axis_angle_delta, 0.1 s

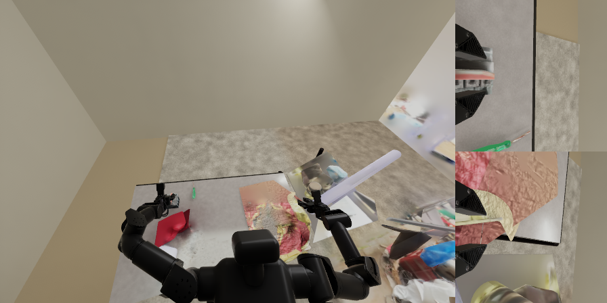R 540 -454 92, 73 17 -67, 23 -97 0, 39. L 593 518 107, 70 6 -71, 9 -100 0, 43. Camera -117 77 1276, 71 0 -71, -1 -100 -1

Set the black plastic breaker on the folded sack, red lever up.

right position: 0.0 0.0 -0.1; rotation: 0.15 0.99 -0.05 0.3; gripper: 4.0
left position: 0.0 0.0 0.0; gripper: 4.3
